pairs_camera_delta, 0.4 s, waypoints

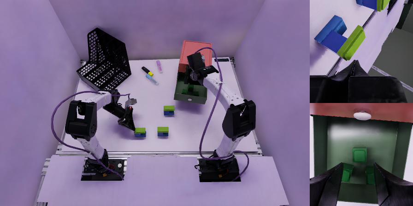R 214 -123 979, 8 -16 98, 99 10 -7, 52. L -114 135 930, 79 53 32, 53 -31 -79, 0. Camera 952, -2 -52 -86

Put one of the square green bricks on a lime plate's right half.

R: position x=+3 y=+14 z=+32 rotation rx=-1.5 ry=+0.4 rz=-0.9 grip=+1 | L: position x=+1 y=-3 z=+4 rotation rx=+2.0 ry=+0.0 rz=+0.1
